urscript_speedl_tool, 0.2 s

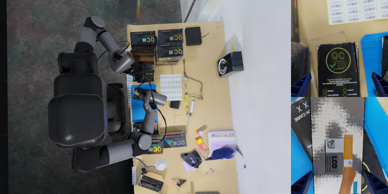R 16 1150 81, -16 98 10, 55 0 84, 74. L -4 1067 244, 47 88 -3, -6 0 -100, 88. Camera 1174, 0 100 7, 100 0 0

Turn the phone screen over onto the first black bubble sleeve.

speedl(in_tool([0.006, -0.002, 0.000, 0.00, 0.04, 0.00]), a=5) # right
rq_move(41) # right
speedl(in_tool([-0.001, -0.002, 0.000, 0.00, 0.00, 0.00]), a=5) # left
rq_move(35) # left
